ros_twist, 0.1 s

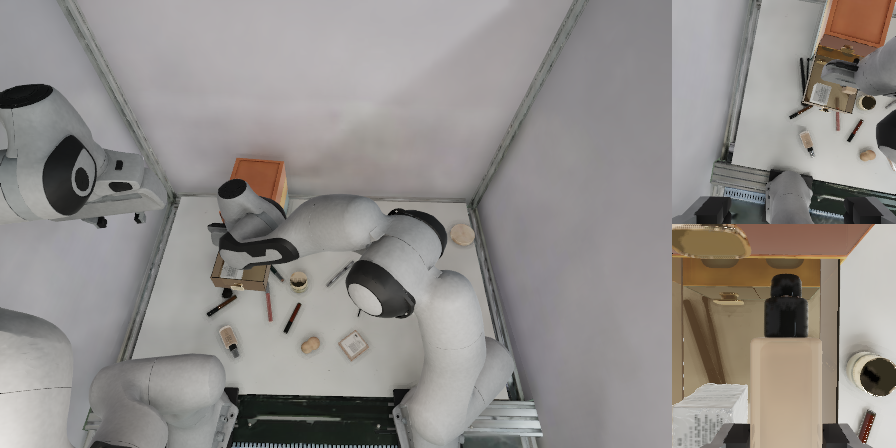R 407 198 193, -2 -1 -100, -8 -100 1, 32. L 250 367 574, 0 0 -100, 17 -99 0, 58. Camera -165 -30 1181, 56 -2 -83, 0 -100 2

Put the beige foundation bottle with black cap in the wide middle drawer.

right_twist: {linear: {x: -0.003, y: 0.006, z: -0.001}, angular: {x: 0.00, y: 0.00, z: 0.00}}
right_gripper: {position: 0.027}
left_twist: {linear: {x: -0.014, y: -0.001, z: -0.002}, angular: {x: 0.01, y: -0.03, z: 0.01}}
left_gripper: {position: 0.058}
